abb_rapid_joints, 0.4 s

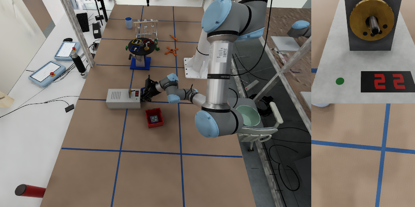R joints 87 -88 93 -95 135 -2, 506 -773 196, -4 2 -100, 10 -100 -3, 87. L joints -25 -90 -102 -134 -64 -73, 488 403 58, 71 2 -71, 3 -100 0, 30. Camera 377 1107 1048, 1 -55 -83, -100 -3 1
T_ROB_R: MoveAbsJ [86.7,-87.8,93.2,-95.0,135.2,-2.3], vmax, fine, tool0;
T_ROB_R: g_MoveTo 87.1;
T_ROB_L: MoveAbsJ [-25.0,-89.8,-101.8,-134.3,-63.6,-72.9], vmax, fine, tool0;
T_ROB_L: g_MoveTo 30.1;

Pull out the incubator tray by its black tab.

T_ROB_R: g_MoveTo 87.0;
T_ROB_L: MoveAbsJ [-25.9,-91.2,-99.4,-135.7,-64.3,-72.3], vmax, fine, tool0;
T_ROB_L: g_MoveTo 30.3;
